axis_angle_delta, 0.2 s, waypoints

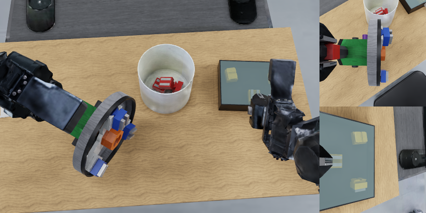R 463 -277 74, 65 -7 -76, -10 -99 0, 0. L 390 156 302, 13 -19 -97, -81 55 -21, 30. Camera 121 -14 895, 39 -3 -92, -7 -100 0

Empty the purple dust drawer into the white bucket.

right position: -0.8 0.1 -0.3; rotation: 0.03 0.99 0.16 0.3
left position: -0.4 0.8 -0.1; rotation: 0.17 -0.16 -0.97 26.7; gripper: 0.0
